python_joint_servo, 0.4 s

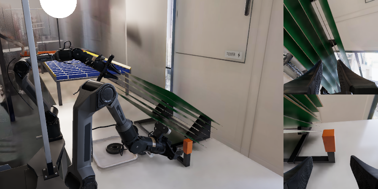R joints 17 101 -31 15 -42 0, 412 -222 120, 92 7 -40, 4 -100 -7, 70. L joints -15 63 -64 -10 36 -70, 331 182 365, 82 -28 -50, 39 -37 84, 27. Camera -114 -886 610, 46 84 -29, 87 -48 0
right.servo_j([0.295, 1.757, -0.537, 0.267, -0.741, -0.009])
right.gripper.move(0.070)
left.servo_j([-0.262, 1.104, -1.121, -0.166, 0.627, -1.216])
left.gripper.move(0.027)

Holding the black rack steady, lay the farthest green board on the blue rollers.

right.servo_j([0.300, 1.810, -0.561, 0.268, -0.795, -0.012])
left.servo_j([-0.344, 1.370, -1.435, -0.212, 0.714, -1.559])
left.gripper.move(0.024)
